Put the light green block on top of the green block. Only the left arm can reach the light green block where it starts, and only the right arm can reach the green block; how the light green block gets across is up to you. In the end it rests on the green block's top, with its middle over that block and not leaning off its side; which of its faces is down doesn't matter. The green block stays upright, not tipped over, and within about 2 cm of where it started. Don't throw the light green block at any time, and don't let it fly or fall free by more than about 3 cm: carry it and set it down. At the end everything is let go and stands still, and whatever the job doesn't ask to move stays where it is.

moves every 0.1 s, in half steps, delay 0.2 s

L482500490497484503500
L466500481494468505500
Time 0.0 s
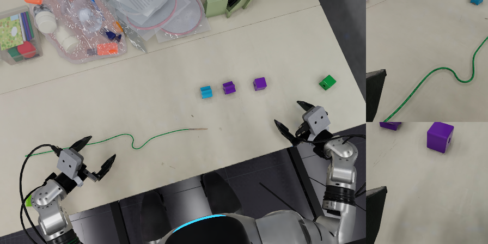C577 R572700306446544572578495562080e583674229 L449694281557534574581490442080e444678205

L453494475494456506500
L450484478498454506500
L450486478496454505500
L451488477496454505500
L451490475494452505500
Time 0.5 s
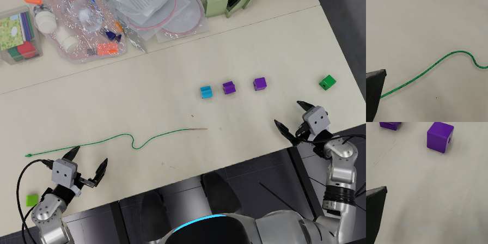C577 R572700306446544572578495562080e583674229 L440695275532541585594492468080e447678198

L449492474493452504500
L450492472493452502500
L451494470491454501500
L451496468489454501500
L451498468489454501500
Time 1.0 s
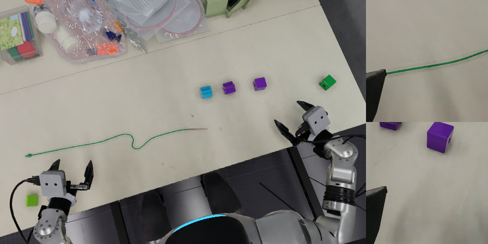C577 R572700306446544572578495562080e583674229 L429694270500547588600494504080e450679193

L451500468490452499500
L452500466490454499500
L452500466488454498500
L452502464489454496500
L452504464489454495500
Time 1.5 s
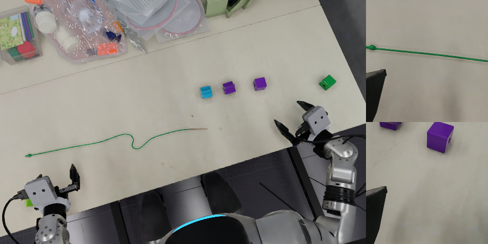C577 R572700306446544572578495562080e583674229 L418693264469553579592497538080e452682197

L453508461487454494500
L455508461487454494500
L455508461487454494500
L470508470489468496500
L478510477492474493500
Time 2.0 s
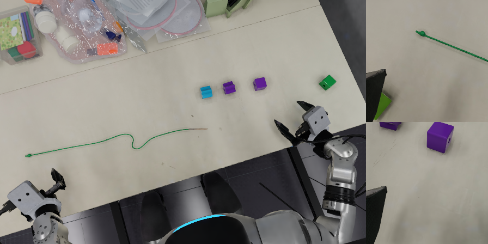C577 R572700306446544572578495562080e583674229 L406693257445558560573498568080e451684205

L478506483494476494500
L477504485495476494500
L488504490495486494500
L490504493495488496500
L491502495497490497500
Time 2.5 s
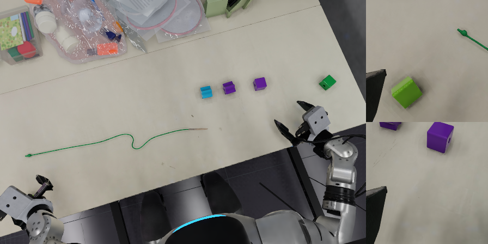C577 R572700306446544572578495562080e583674229 L401693252436562546558500581080e450684209

L489502495497488497500
L490502493497488497500
L489502495497488495500
L489502495497488497500e490492497
L492502498499494498500e491490487
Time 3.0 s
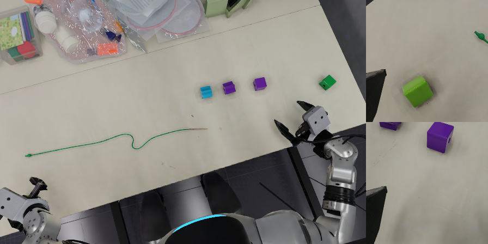C577 R572700306446544572578495562080e583674229 L398694250433564539550500586080e449683211

hold
L504502507
L505502506
L505502504
L503502503
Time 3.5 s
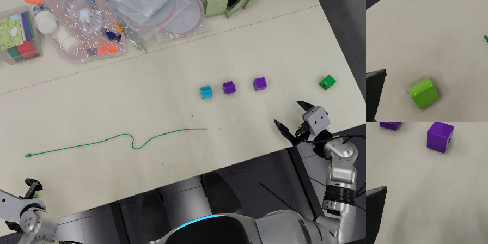C577 R572700306446544572578495562080e583674229 L397694250432565535546500589080e448682210

hold
hold
hold
hold
L498512493499484498500
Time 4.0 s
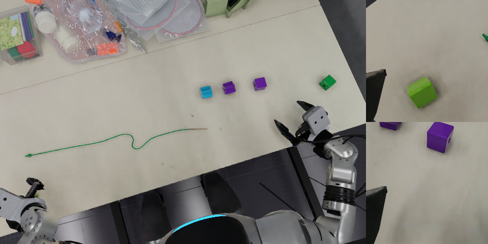C577 R572700306446544572578495562080e583674229 L397694250433565535547500588080e448682211

L495524488495470494500
L493534483497458491500
L488536478494454492500e512510516
L492540479495454490500e511508512
L494540486497456491500
L498540493499458489490
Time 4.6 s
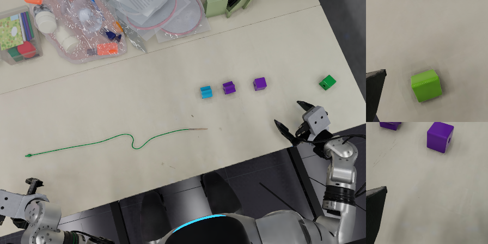C577 R572700306446544572578495562080e583674229 L395700247429569515522501598080e451685216

L497534491496460493490
L496526493497468495494
L498520493496482499493
L499516498498492501493
L499516502498500501495e512506508
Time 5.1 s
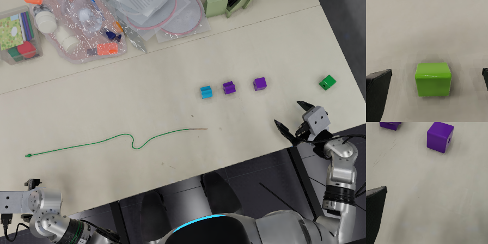C577 R572700306446544572578495562080e583674229 L395707245433574498496500600068e453686219

L501518502e512506508
L500514500
L499508498499498502492
L501510498499498502492
L500508500499500502460
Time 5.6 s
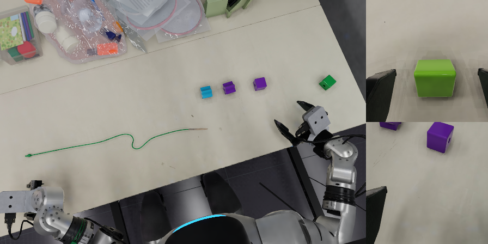C577 R572700306446544572578495562080e583674229 L395710245433574498497500600061e455687220

L499504502498500501460
L501500502498500501460
L499500502498500501471
L501498502498502501471
L501500502498502501471
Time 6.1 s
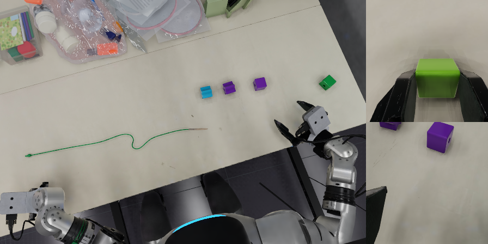C577 R572700306446544572578495562080e583674229 L395711245433574497495500600029e455687220

hold
hold
hold
hold
L501492502500510500490
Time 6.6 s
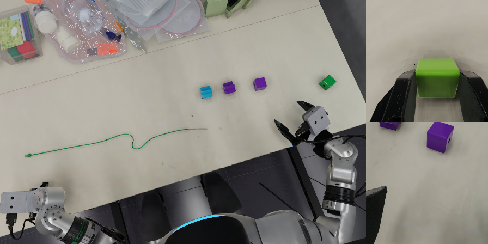C577 R572700306446544572578495562080e583674229 L395711245432573496496501600029e455687219

L501484502501520498490
L507464517502534499490
L514450529504542499490
L532460545504546499490
L546474556502548501490
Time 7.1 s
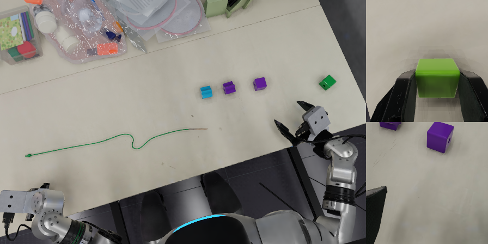C577 R572700306446544572578495562080e583674229 L396707247433574507513502599029e454686219

L557488561502548501490
L560492564502548501490e496500484
L564496565502550499490e492496479
L566496566503550497490
L567498569503548497490
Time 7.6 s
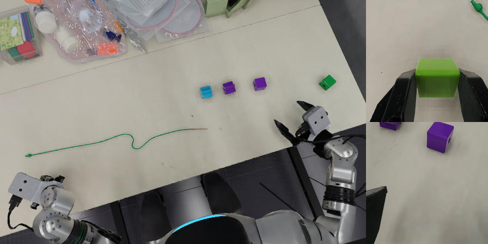C577 R572700306446544572578495562080e583674229 L407704259439573529546503589029e453686218

L566498564502548499490
L564498564502548499490e478484489
L563496561502548499490e470478489
L567498562503548497490
L575504563502548494490
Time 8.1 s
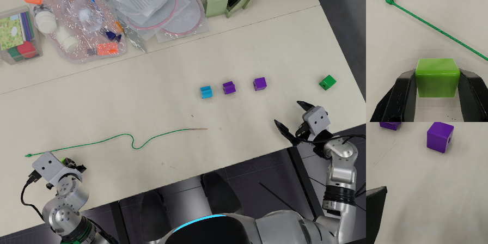C577 R572700306446544572578495562080e583674229 L420703272452573549574503567029e451684218

L566500558501530496490
L559500552500512500490e504496535
L560502550e513500540
L563502548
L566500552
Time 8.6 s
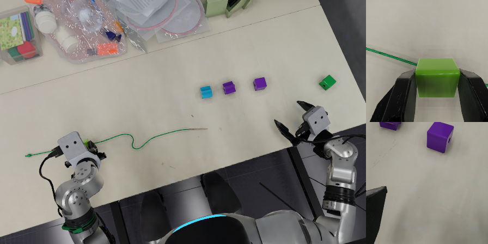C577 R572700306446544572578495562080e583674229 L435704285465573558587502549029e451683223

L563500548
L561500546
L557502545
L560502543
L558500543
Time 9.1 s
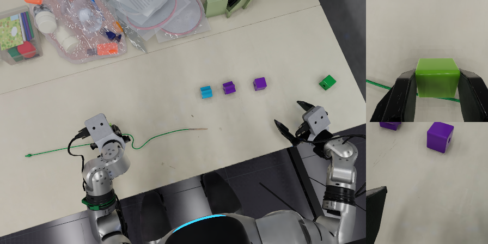C577 R572700306446544572578495562080e583674229 L451704296468574559588500548029e458683233

L562500542
L560500543
L562500542
L562500542
L564500543
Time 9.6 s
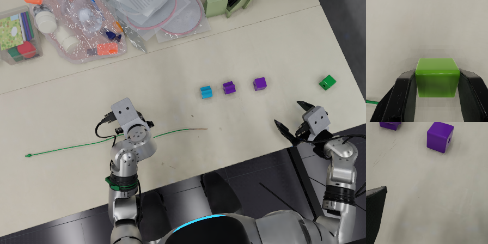C577 R572700306446544572578495562080e583674229 L465704305467574559587500549029e467682242

L564500543
L566502543
L564506543
L552528535
L540548527e542482513
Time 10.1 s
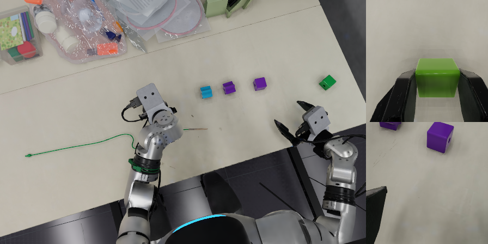C577 R572700306446544572578495562080e583674229 L481704314466574559587501549029e476677249

R479496506498502499500 L520542517
R459494512 L509522511
R435492516494502498500 L498506508
R424492516494504500500 L500502506
R418492515491504501500 L501502502500500500529
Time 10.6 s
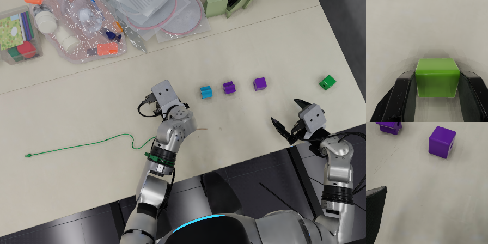C577 R567699308448545572579494561080e583674230 L485711318465574558586501550029e482674251

R419494513493504502500 L502502501500500500529
R419498511492502500500 L506474494500500500525
R420500509492502500500 L511444491502500499507
R418500508492502500500 L504424487503514497500
R419504506490504499500 L498426480503528497500
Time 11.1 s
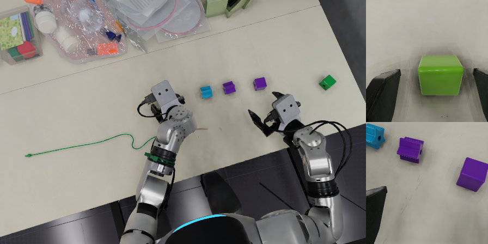C577 R551696312451548573581495558080e580677236 L485708317463573558586503551057e481675251

R417506504490502499500 L474448475503538497500
R418508502490502499500 L460466473505540497500
R418508502490502499500 L448480472505540497500
R418508502490502497500 L452482473506542495500
R418510500491500495495 L452484473504542493500
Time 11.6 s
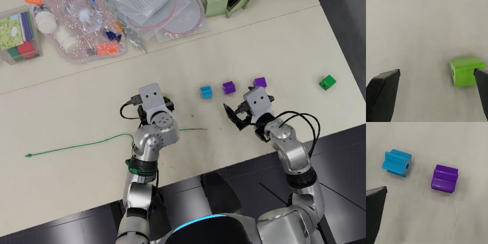C577 R534695315453551573583498555080e571682246 L476700311476572565595504531058e471678247

R417512498491500495495 L450486472504542493500
R416510500493500496500 L450486472504528493500
R418512500493502496500 L448486472502514492500
R422514501494502494500 L447486473503506490500
R420512501494502494500 L437486472504502493500e437472453
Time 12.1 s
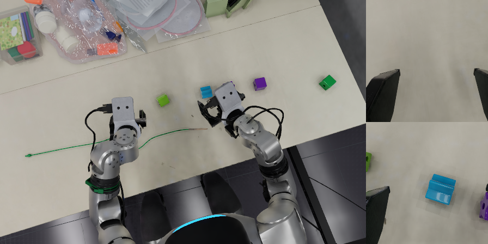C577 R516695317455554571584500554075e557685254 L462699304492573568600504508058e453677238

R420510501494502494500 L435484474504500493505e438468450
R418510500494502494500 L438484477506500494505
R446508500498500493500 L472488489505502491500
R450506499500500494500 L465486491506500494500
R448502501 L458482493507498496500
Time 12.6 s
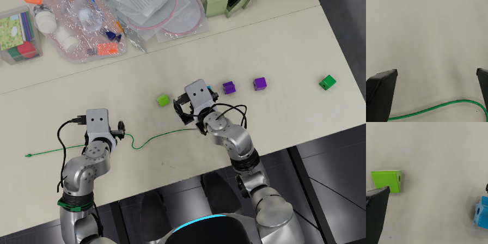C577 R501698317458559569586501551075e543685258 L449700296494574567600502506062e443672229

R439496500501498498500e465486512 L447482488507494498500
R456496499e481488513 L465480498507496498500
R457496495 L471480499507496498500
R456496493 L469482499507496498500
R457492495502496501500 L465484498507494498500
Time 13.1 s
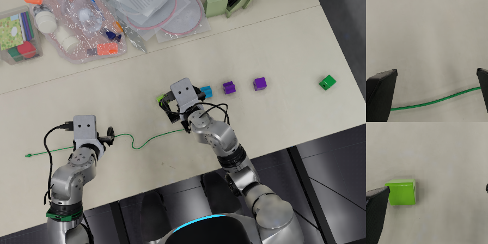C577 R495699318462561570588500548075e537684259 L443699294496574567600501505062e439669224

R458490493 L468484501507494498500
R464490495 L470484501507494498500
R467490498 L470482501507494498500
R467490498502496499500 L469484499506494500500
R466490496 L472482502506494500500
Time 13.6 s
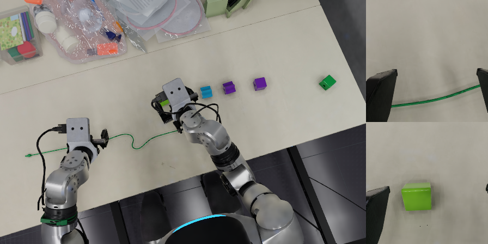C577 R491700318462562569588501548075e534683259 L439699292497574567600500505062e438667222

R472490496 L476484503506494500500
R480488498504496499500 L482484505507494498500
R482486497506494500500 L484484505507494498500
R482486497506494500500 L486484506506494500500
R482486497506494500500 L483482507506494500500
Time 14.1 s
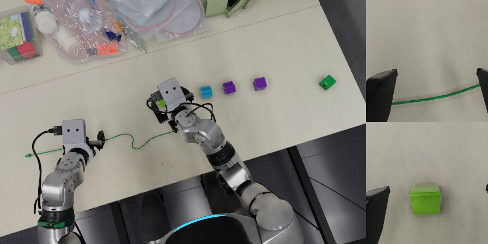C577 R489700318463563568588501547075e532682260 L438699291497574567600500505062e437666221

R484486497504496499500 L486482506506494500500
R486488498 L488486505504496499500
R490492497 L494490505
R497498497 L497496503
L499498502
